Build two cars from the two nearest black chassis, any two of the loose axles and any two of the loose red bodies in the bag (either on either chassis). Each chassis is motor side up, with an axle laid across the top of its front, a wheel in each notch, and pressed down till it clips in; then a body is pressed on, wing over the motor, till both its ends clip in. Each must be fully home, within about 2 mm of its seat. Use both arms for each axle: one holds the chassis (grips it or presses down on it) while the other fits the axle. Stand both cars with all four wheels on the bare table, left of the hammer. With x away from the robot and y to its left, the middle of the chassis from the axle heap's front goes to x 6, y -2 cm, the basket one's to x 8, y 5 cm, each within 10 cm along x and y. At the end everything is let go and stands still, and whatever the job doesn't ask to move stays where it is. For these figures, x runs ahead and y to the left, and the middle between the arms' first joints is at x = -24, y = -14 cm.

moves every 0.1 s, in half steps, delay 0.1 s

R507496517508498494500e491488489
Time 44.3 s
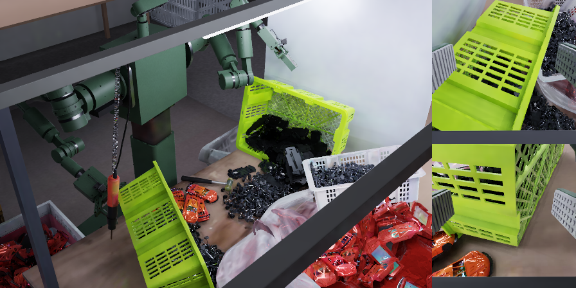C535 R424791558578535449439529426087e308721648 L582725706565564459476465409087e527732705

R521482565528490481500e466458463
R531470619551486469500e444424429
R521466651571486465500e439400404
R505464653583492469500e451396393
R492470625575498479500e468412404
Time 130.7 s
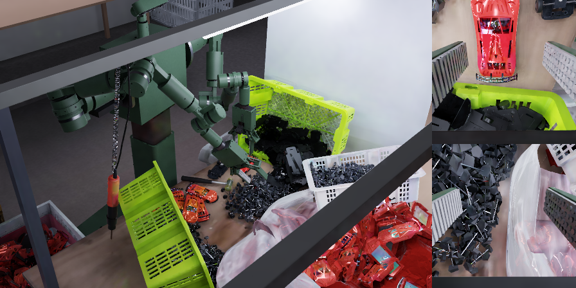C535 R543797606565576500565444450076e444670593 L528807676502600500417501556070e504773722

R542526451509542496500e522542512
R541524449510544493500e523544516
R539520450511546491500e522548519
R538516456511548488500e520548520
R537512459512548485500e520550523
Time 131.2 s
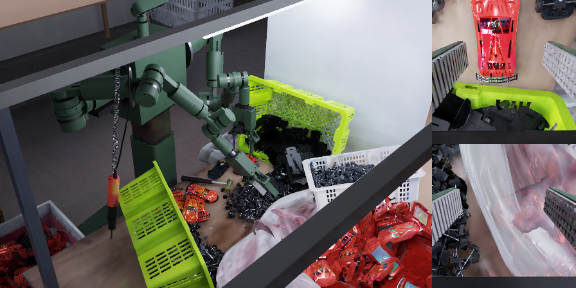C535 R554801593567571480535445424076e449680597 L528807676502600500417501556070e504773722

R533508463514548481500e515550523
R529502468514546478500e514546524
R525498476514542478500e511544524
R520496480514540478500e508540523
R515494483513536477500e505536523
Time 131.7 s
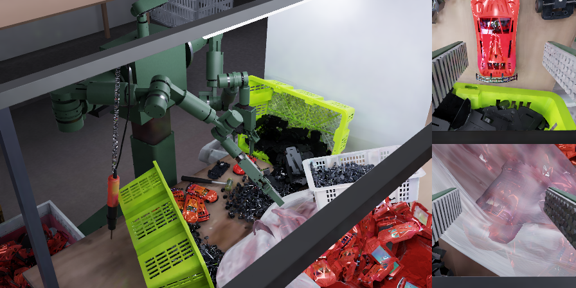C535 R561801583567562459488455412076e453692603 L528807676502600500417501556070e504773722

R511492488513532477500e504532521
R509492492512526482500e502526518
R506494494510520486500e502520513
R503494498507516488500e502516511
R500498500503510493500e500510507
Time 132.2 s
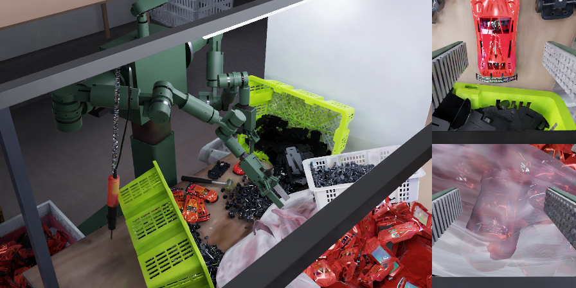C535 R564798580566555449461468414076e453698607 L528807676502600500417501556070e504773722

R499500503e499504503
hold
hold
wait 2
R505512497
R510522493
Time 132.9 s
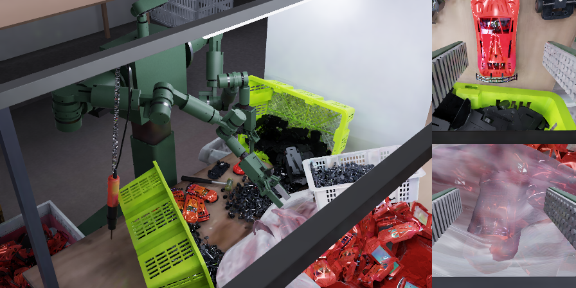C535 R564799580566555448459469414076e454701608 L528807676502600500417501556070e504773722

R510526493
R509526492
R511524491
R507520493
R507518496
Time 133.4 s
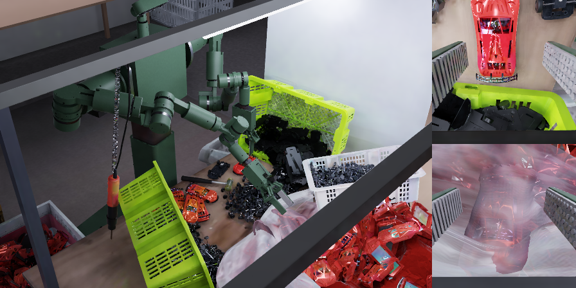C535 R567805578566555448459469414076e454709607 L528807676502600500417501556070e504773722

R508516494
R506514494
R506512494
R507512496
R507514496
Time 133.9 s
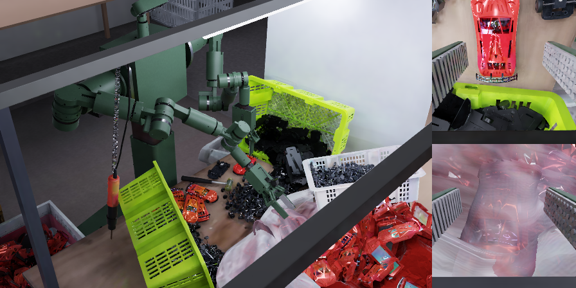C535 R569809577566555448459469414076e454714607 L528807676502600500417501556070e504773722

R505512497
R504510495
R502504496500498500492
R500502500500500500492
R500502500500500500484
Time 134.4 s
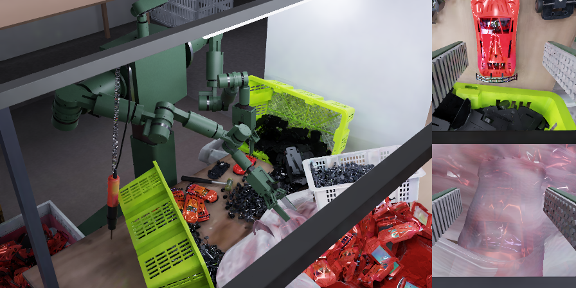C535 R570810576566554448459469414069e454717607 L528807676502600500417501556070e504773722

R499502503500500500484
R500498500500500500484
R500500500500500500484e502498492
R500500500500500500492
R498502501503500501492
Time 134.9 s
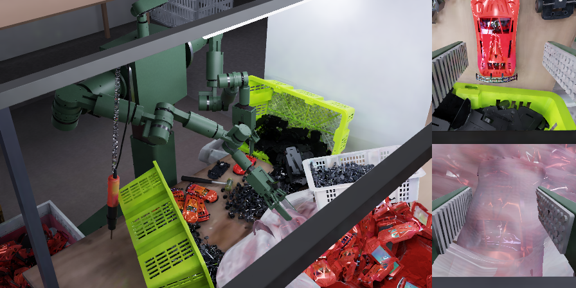C535 R570810576566554448459469414058e454718606 L528807676502600500417501556070e504773722

R503498501499498498492
R506494501496498493490
R508494502497496495490
R511496502498494497490
R513494501498494497490
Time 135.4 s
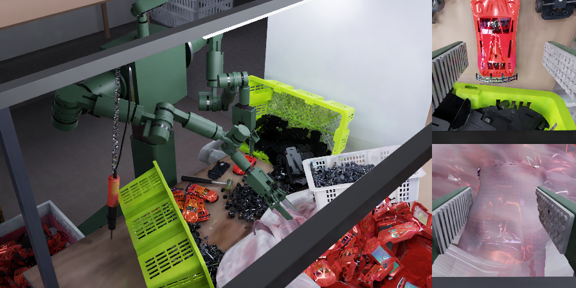C535 R572809576569551449460469414058e453719607 L528807676502600500417501556070e504773722

R513494501496494498490
R514490503491494497490
R515484504486494497490
R513486506486494497490
R512486507486494497490
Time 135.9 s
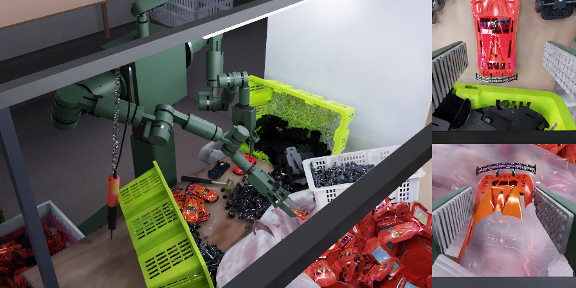C535 R575807577573545449464462415057e453721609 L528807676502600500417501556070e504773722

R512488504491494497490
R512492499495496496490
R509494496495498496490
R509496496497498495490
R507494493501498494490
